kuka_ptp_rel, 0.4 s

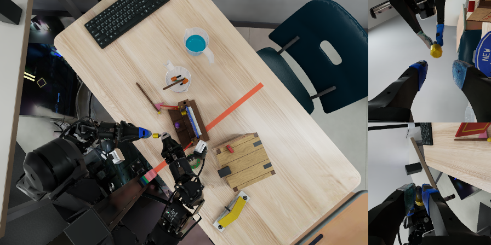R joints -3 6 -18 112 72 -30 -67, 215 70 238, 18 89 -43, -12 -41 -90, 6. L joints 39 -8 -16 96 61 34 -65, 178 106 226, 74 -66 15, 9 -13 -99, 30. Camera 251 21 1074, 4 5 -100, 78 -62 0

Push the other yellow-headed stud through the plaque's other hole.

R: GRIP(0.0)
L: PTP_REL {A1 -1.58, A2 1.06, A3 1.07, A4 1.03, A5 2.59, A6 -1.73, A7 1.96}
L: GRIP(29.7)
